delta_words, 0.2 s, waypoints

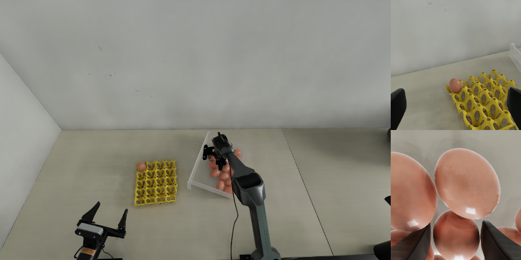R 172 932 543, 18 97 14, 11 -16 98, 47. L -287 753 223, 18 12 98, 97 13 -19, 99. Camera 968, 2 78 63, 100 -3 0

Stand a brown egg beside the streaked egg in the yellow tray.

R right 2 down 3 away 1 tipaway 1 close 1 L right 0 open 1
